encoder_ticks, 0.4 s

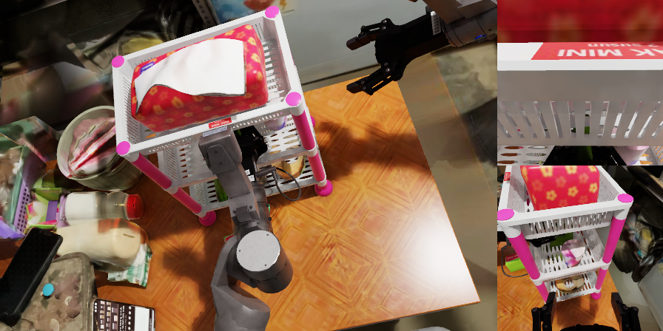R joints 68 43 -63 -66 42 18 63, 565 -111 292, 20 83 -52, 97 -24 -1, 70. L joints -11 8 35 -102 -21 25 42, 564 100 222, 98 3 -20, 4 -100 1, 17. Camera 164 -37 899, 42 17 -89, -16 -95 -25
2821,2541,1336,1296,2529,2254,2761,70,1926,2140,2451,893,1810,2330,2529,17

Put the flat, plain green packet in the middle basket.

2821,2541,1336,1296,2529,2254,2761,70,1920,2141,2457,904,1810,2329,2532,36
